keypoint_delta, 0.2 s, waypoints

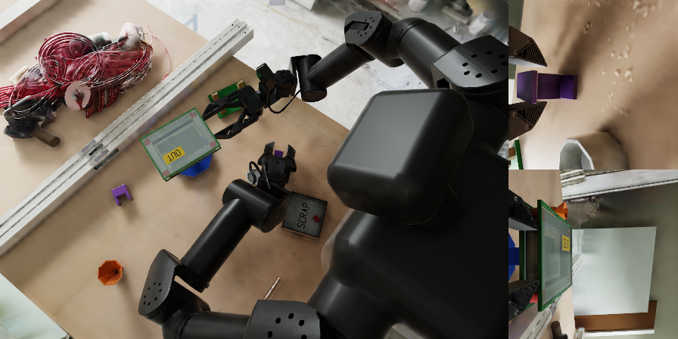R -123 840 364, -84 1 -55, -55 0 84, 60. L 81 943 337, 16 70 70, -98 1 21, 42. Camera 964, 0 96 27, 100 0 0

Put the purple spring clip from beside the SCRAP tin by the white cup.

R500500500503500497498500504 L499499502495499500504499499
